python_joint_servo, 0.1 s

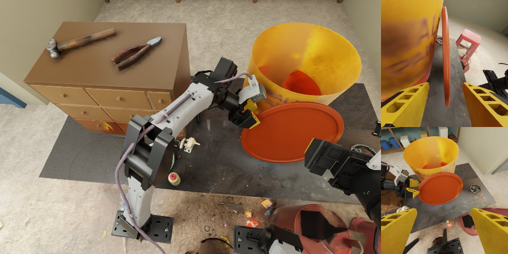R joints -15 49 86 -75 0 0, 190 -263 441, 75 -21 -62, -27 -96 0, 94. L joints -28 124 106 -42 57 38, 378 -147 253, -15 -87 -47, -96 2 27, 58. Camera 57 4 784, 44 10 -89, 11 -99 -6
right.servo_j([-0.270, 0.860, 1.499, -1.313, 0.005, 0.003])
right.gripper.move(0.094)
left.servo_j([-0.484, 2.157, 1.843, -0.733, 1.001, 0.659])
left.gripper.move(0.058)

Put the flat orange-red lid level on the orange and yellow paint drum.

left.servo_j([-0.499, 2.160, 1.819, -0.717, 0.979, 0.631])
